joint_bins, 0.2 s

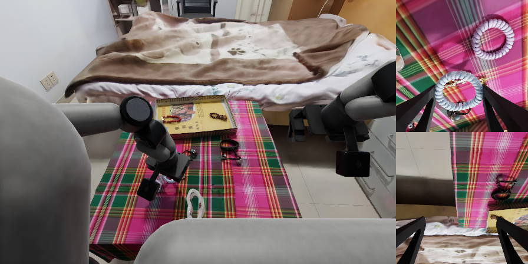R joints 49 97 99 -141 18 -51 -89, 348 -200 216, 32 -1 -95, 2 100 -1, 89. L joints -56 65 -73 -125 -70 -51 -50, 353 147 50, 14 1 -99, 42 91 7, 56. Torso joints 320. Base. Camera 64 62 528, 70 1 -72, 0 -100 -1

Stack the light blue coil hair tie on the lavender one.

128 128 128 128 128 128 128 253 128 128 129 127 129 127 127 142 128 128 128 128
